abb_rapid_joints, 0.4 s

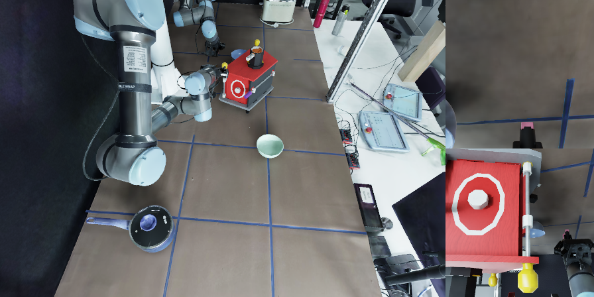R joints 26 -89 115 -6 98 194, 328 -146 294, 26 88 -39, -96 28 0, 39. L joints -14 -116 -117 -47 -87 19, 269 316 95, 9 61 -79, -99 13 -1, 17. Camera 404 -1125 1024, -3 57 -82, 100 7 1
T_ROB_R: MoveAbsJ [25.8,-89.0,115.0,-6.5,98.5,194.5], vmax, fine, tool0;
T_ROB_R: g_MoveTo 39.3;
T_ROB_L: MoveAbsJ [-14.1,-115.9,-117.0,-46.8,-87.3,18.6], vmax, fine, tool0;
T_ROB_L: g_MoveTo 17.2;

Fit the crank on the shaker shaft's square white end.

T_ROB_R: g_MoveTo 39.1;
T_ROB_L: MoveAbsJ [-15.4,-110.5,-124.0,-55.8,-89.1,12.5], vmax, fine, tool0;
T_ROB_L: g_MoveTo 0.0;
